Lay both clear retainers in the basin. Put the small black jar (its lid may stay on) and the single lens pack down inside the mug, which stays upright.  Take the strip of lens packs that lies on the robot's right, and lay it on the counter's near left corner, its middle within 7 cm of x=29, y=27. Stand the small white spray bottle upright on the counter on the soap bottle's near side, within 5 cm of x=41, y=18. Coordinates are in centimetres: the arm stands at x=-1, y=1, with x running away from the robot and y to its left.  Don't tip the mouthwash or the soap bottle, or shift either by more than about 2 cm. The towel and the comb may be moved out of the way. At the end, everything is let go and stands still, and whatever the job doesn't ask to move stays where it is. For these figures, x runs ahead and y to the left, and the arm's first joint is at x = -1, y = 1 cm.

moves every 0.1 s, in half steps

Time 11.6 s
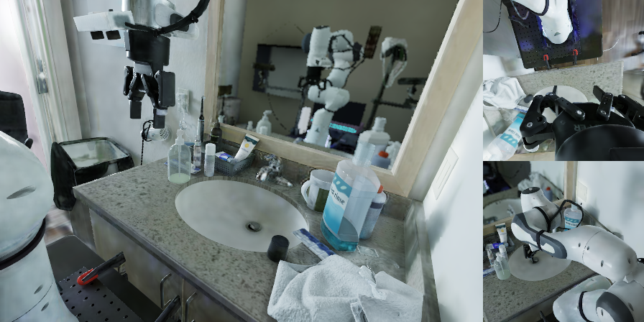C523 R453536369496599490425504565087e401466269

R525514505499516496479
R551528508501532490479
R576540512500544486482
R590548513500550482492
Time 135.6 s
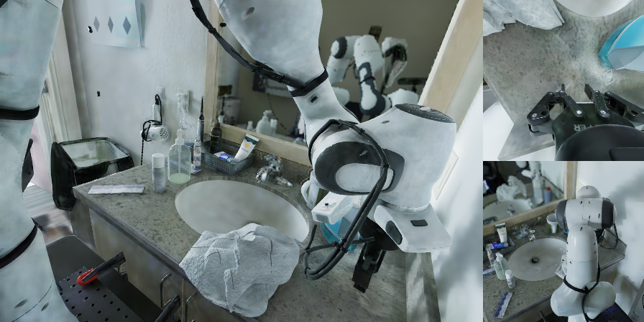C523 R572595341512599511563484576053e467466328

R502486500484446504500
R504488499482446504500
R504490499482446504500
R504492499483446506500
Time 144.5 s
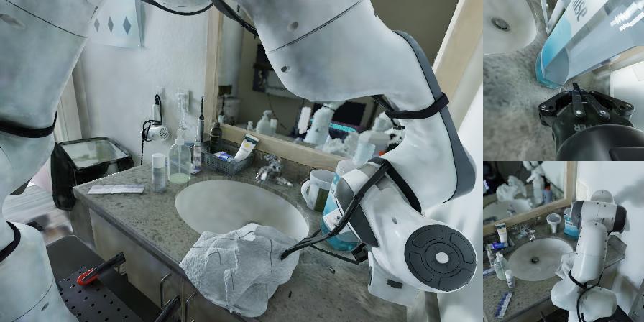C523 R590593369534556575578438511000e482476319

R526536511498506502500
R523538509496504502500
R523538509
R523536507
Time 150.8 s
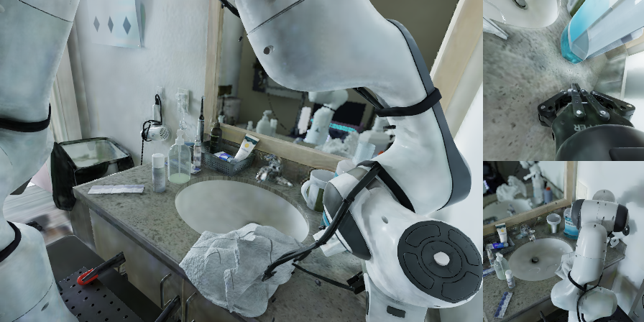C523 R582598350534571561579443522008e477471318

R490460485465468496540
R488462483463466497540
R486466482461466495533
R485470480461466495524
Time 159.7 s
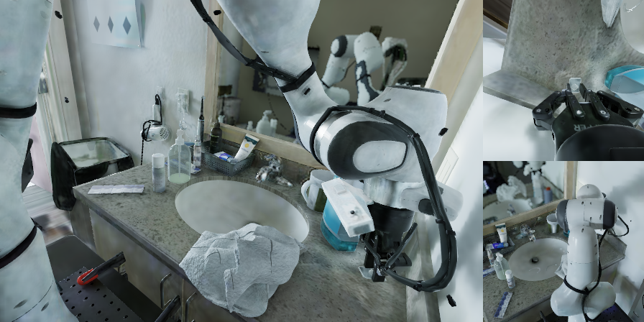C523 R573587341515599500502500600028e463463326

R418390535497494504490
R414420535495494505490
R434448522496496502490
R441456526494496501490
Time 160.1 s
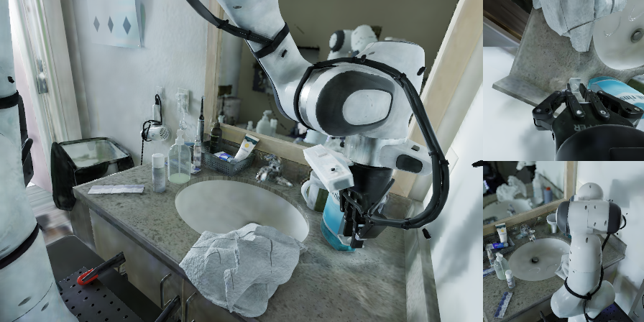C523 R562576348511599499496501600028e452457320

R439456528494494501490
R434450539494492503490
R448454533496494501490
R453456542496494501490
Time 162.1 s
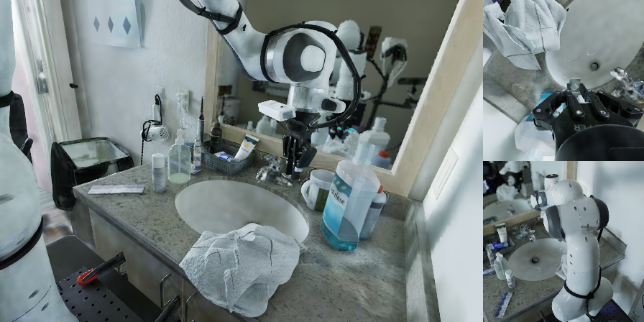C523 R539566394500600493474507596028e450459330

R568490574
R581488580
R571488568
R579492567
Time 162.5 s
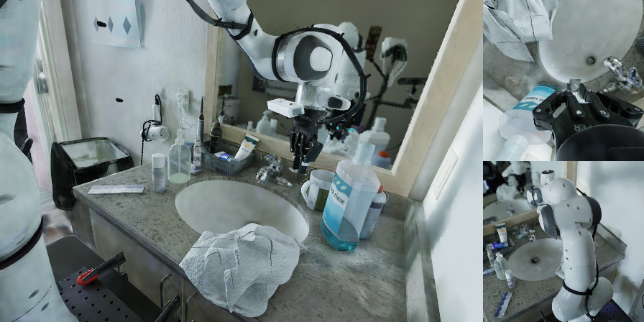C523 R546566403499600493474507596028e455463338

R587492564
R595492565
R585492554
R584496542
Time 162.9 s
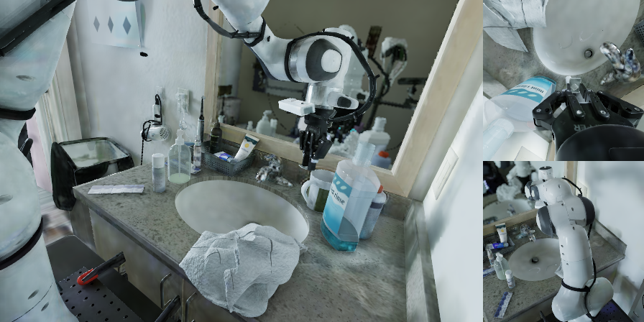C523 R554566410499600492476508597028e461469344

R579496532
R574494527
R568492524
R559492521
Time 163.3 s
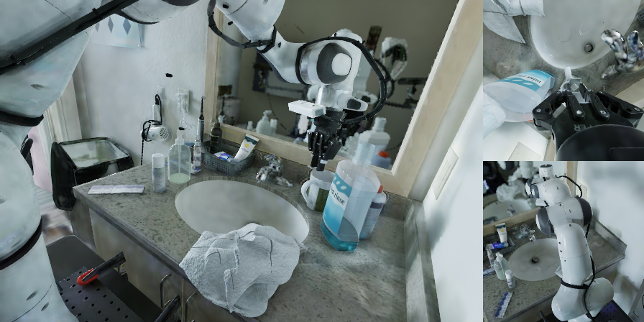C523 R562567413499600492476508597028e467476349

R553492519
R547492518
R544492517
R542490515
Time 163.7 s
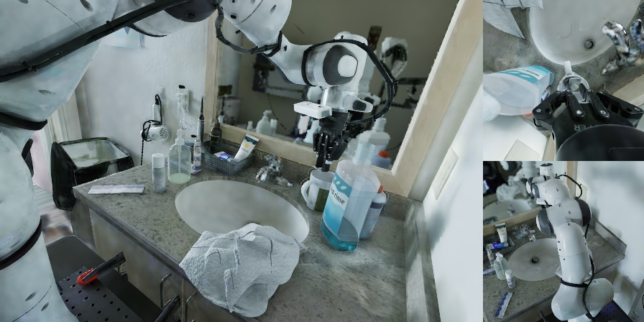C523 R566567414499600492476508597028e470479350

R540490513
R536490512
R530490510
R523488509
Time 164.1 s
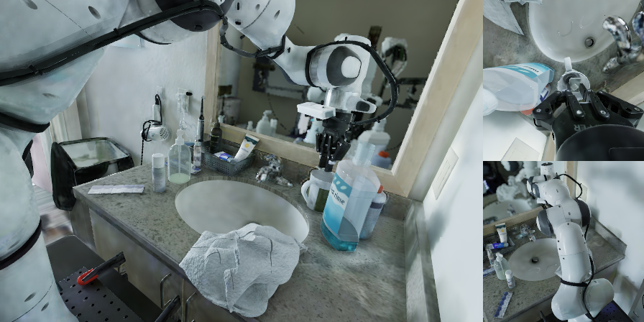C523 R568568415499600492476508597028e472482351

R521488509
R519488508
R517490506
R512494502
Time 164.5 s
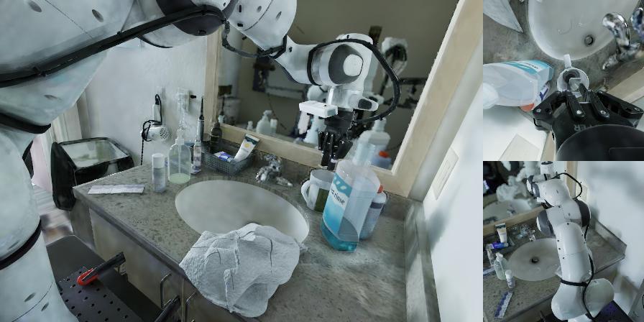C523 R570566416500600492476508597028e473483352

R506498501
hold
hold
hold
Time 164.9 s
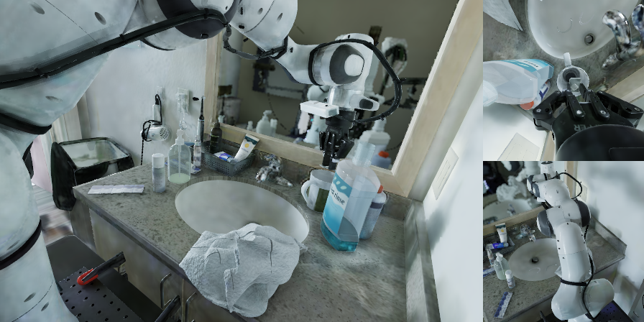C523 R571566416500600492476508597028e473484352

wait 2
R498524496
R497544494498498500490
R499558492
R501554494
R506548497
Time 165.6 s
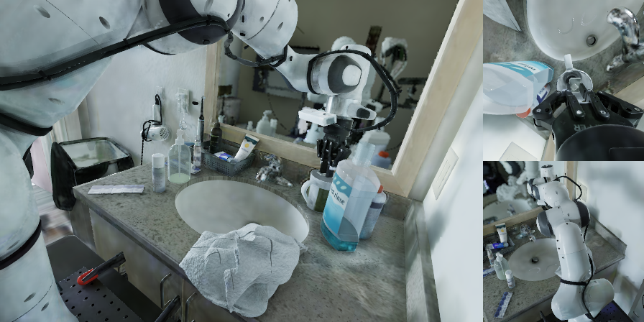C523 R570573415499599490476509597028e474485353

R506538497
R506532497
R506528497
R504526498
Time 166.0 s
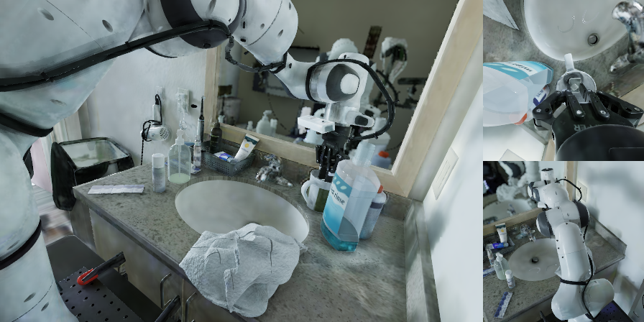C523 R570577415499599490476510597028e474486354

R504524499
R504524499
R504524499
R504518499
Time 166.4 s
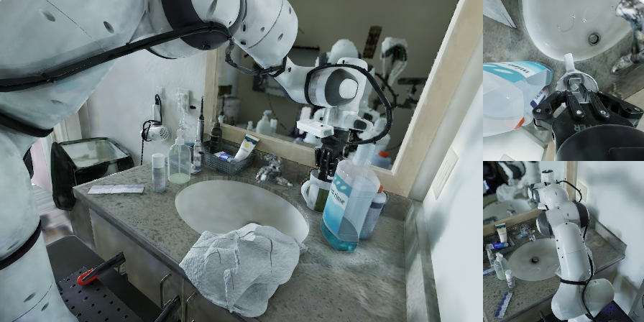C523 R570580414499599490476510597028e475487354

R504514499
R504508499
R506506499
R506506499
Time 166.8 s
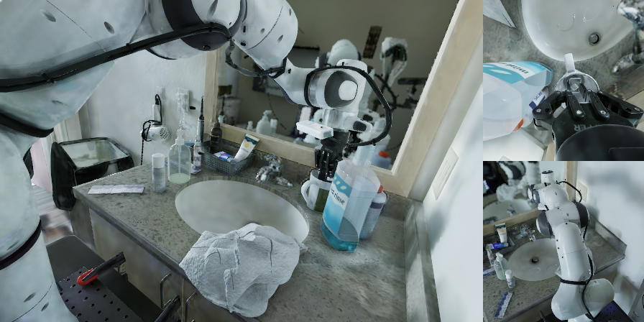C523 R570581414499599490476510597028e475487354

R504506499
R502504500504498498514
R498502498502500500509
R496496499502500500509
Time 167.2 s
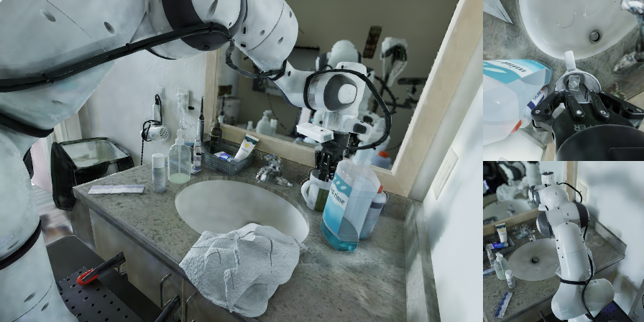C523 R571582415500600491476509597036e475487354

R496494499
R496492499
R496494499
R498496498
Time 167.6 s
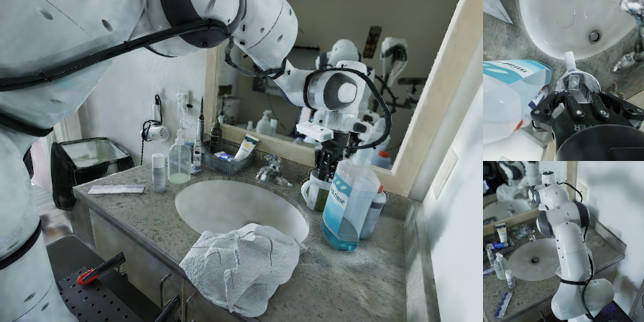C523 R571581414501600491476508597037e474486353

hold
hold
hold
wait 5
R501458506
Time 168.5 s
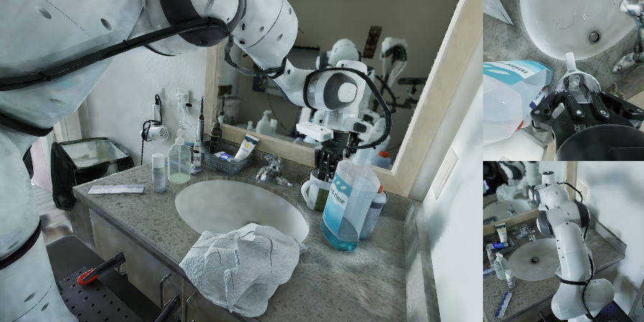C523 R571581414500600491476508597037e474486353

R501416508
R473390509
R440382506
R413406497496500502540
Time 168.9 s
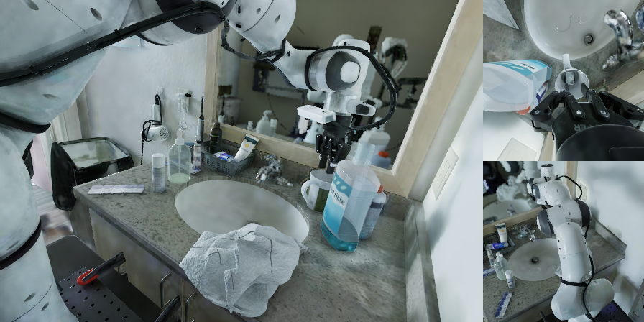C523 R569567417501600494475506597039e471481351

R398432487494502503540
R398458477492504501540
R420476472490504501538
R434482470492504499530
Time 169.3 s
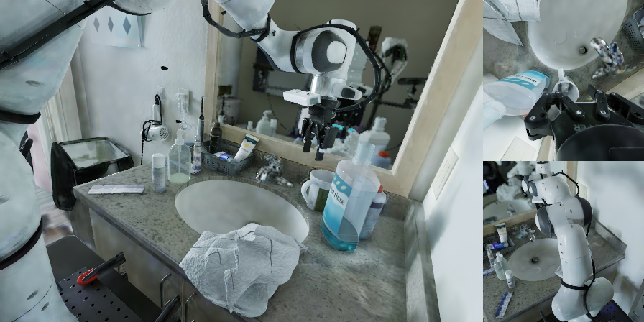C523 R556560417499600495474505596070e463472347

R446486473492506497521
R454486474494506497513
R461486479493506495500
R467486482495504495500
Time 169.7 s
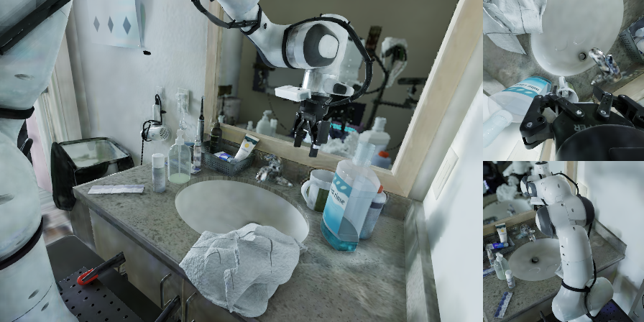C523 R550558415498600494474506596087e460469344

R474488485495504495500
R478490487495504495500
R480492486495504495500
R482492488495504495500
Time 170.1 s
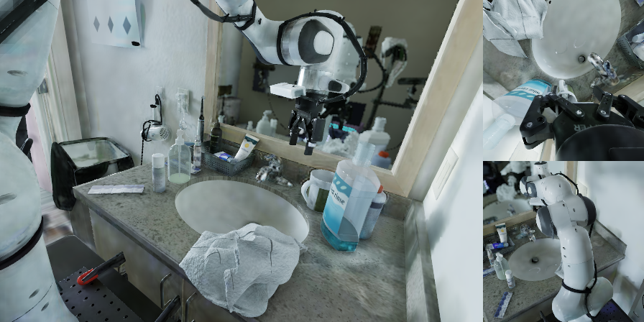C523 R546557414498600494473506596087e457466342

R484492488495506495500
R491492489495506493500
R497494490495506493500
R499496492495504493500
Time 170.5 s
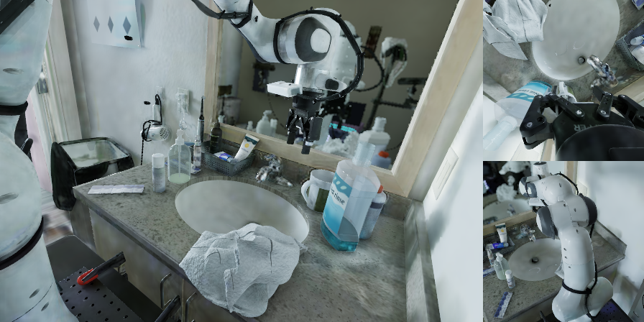C523 R544556414498600494474506596087e456465341

R501498492495504495500
R503498494493504495500
R503498494493504495500
R503498496495504495500
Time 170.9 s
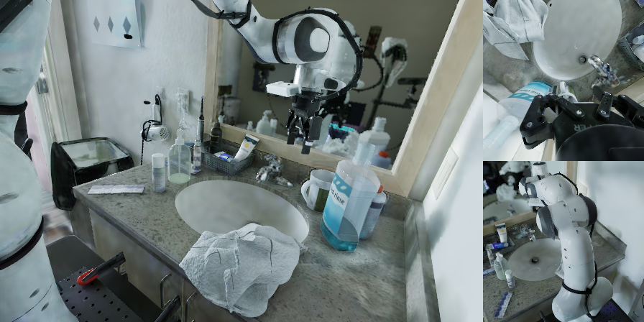C523 R544556413499600493475507596087e455465341

R501498496
R501498496
R503498496
R504500498
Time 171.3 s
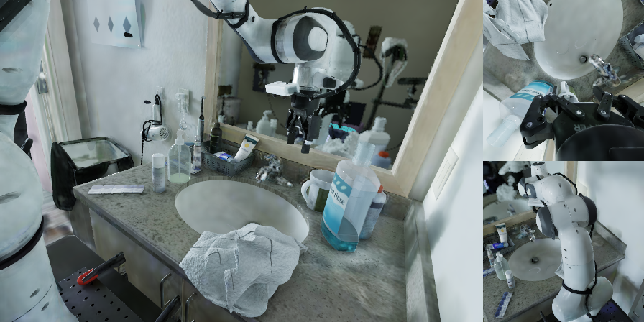C523 R544556413501600491476509597087e455464341

hold
hold
hold
hold
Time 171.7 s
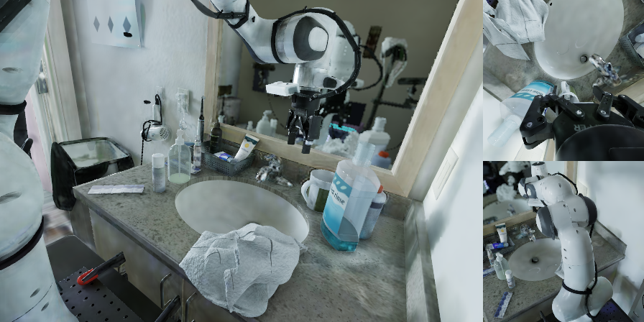C523 R544556413501600491476509597087e455464341

hold
hold
hold
hold
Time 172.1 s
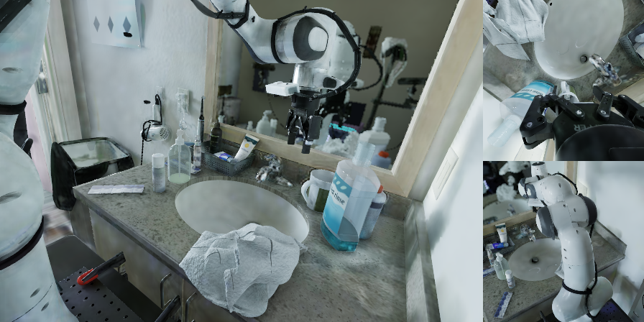C523 R544556413501600491476509597087e455464341

hold
hold
hold
hold
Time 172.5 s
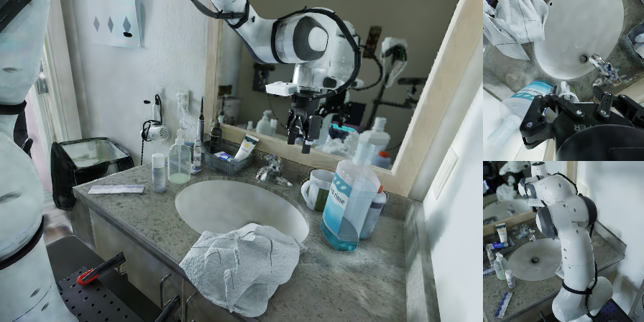C523 R544556413501600491476509597087e455464341

hold
hold
hold
hold
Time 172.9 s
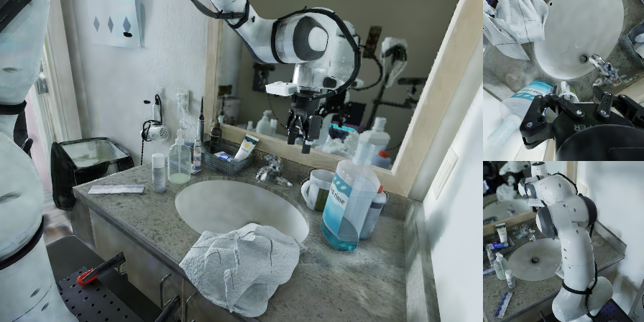C523 R544556413501600491476509597087e455464341

done
